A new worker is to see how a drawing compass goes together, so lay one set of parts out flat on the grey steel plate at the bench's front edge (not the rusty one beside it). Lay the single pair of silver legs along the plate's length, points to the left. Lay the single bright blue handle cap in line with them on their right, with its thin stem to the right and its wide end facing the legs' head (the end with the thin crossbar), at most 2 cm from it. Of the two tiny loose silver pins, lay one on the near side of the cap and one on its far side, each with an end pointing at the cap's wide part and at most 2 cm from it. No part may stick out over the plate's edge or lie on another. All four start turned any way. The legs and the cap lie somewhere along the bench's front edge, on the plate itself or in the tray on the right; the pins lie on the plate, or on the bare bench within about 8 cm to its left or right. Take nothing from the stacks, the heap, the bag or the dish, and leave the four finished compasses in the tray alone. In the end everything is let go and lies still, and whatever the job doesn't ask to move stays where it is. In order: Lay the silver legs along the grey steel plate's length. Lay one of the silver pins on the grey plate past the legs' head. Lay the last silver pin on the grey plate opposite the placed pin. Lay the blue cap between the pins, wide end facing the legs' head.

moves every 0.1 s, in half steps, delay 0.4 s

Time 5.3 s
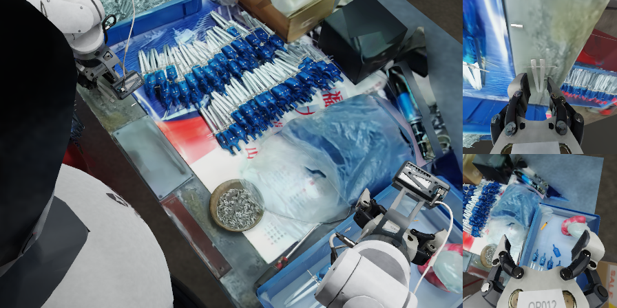C563 R569685319548557567580503441126e536684208 L423737418501600500432501427034e367631383

L500496500500500500482
L500490500500500500482
L500472500
L501458501
L504470504
L504488504e500488500
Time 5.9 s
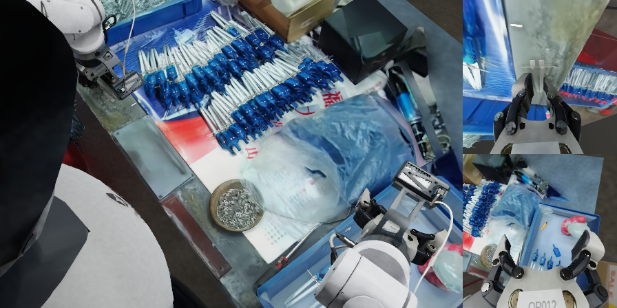C563 R569685319548557567580503441126e536684208 L423737417501600500431500427019e366630383

L501496501e501490501
hold
hold
hold
hold
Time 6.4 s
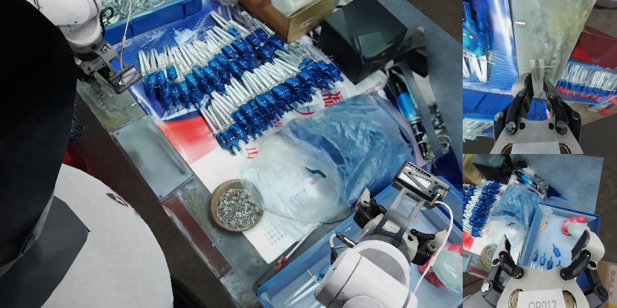C563 R569685319548557567580503441126e536684208 L423732418501600500432501427019e365629382

hold
L510492487500504500490
L520484473500510500490
L533484457500510500490
L541488448501508499490
L542492449500508497490
L542496446499508499490
L544498445500508500490
